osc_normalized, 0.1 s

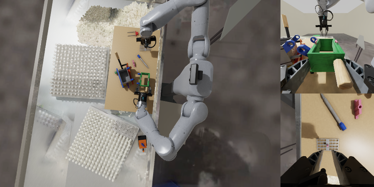R 339 -294 147, -1 1 -100, 99 14 -1, 23. L 317 29 142, 0 -97 -26, -100 0 0, 70. Camera 334 175 1167, 1 -7 -100, -99 -10 0

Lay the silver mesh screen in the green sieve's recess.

[-0.005, -0.001, -0.075, 0.000, 0.000, 0.000, 0.43, -0.001, -0.002, 0.003, 0.000, 0.000, 0.000, 0.29]
